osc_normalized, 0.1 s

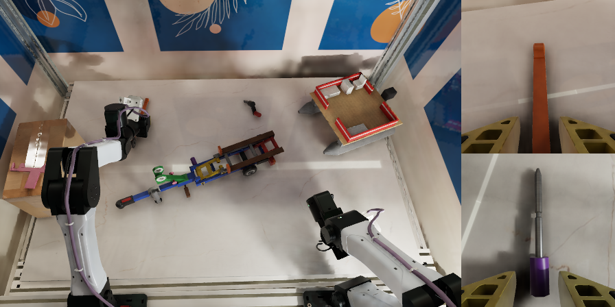R 170 -334 19, 17 -45 -88, -94 -33 -1, 31. L 597 284 13, 83 -12 -55, -16 -99 -1, 28. Camera -37 -10 905, 48 -1 -88, -2 -100 0

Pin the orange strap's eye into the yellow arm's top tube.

[0.003, 0.000, -0.001, 0.000, 0.000, 0.000, 0.35, 0.000, -0.004, 0.003, 0.000, 0.000, 0.000, 0.41]
